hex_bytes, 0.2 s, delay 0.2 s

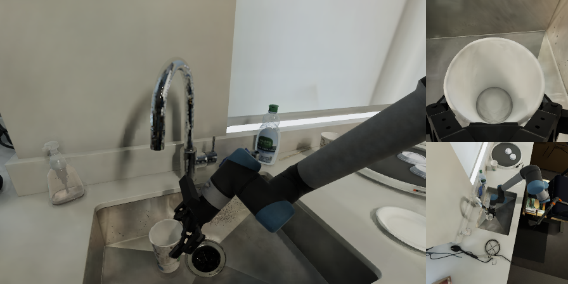R -87 462 387, -63 75 -19, -29 0 96, 76. Camera 399, 2 41 91, 100 -4 0

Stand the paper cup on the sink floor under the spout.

79B7FF85F8008008001B2
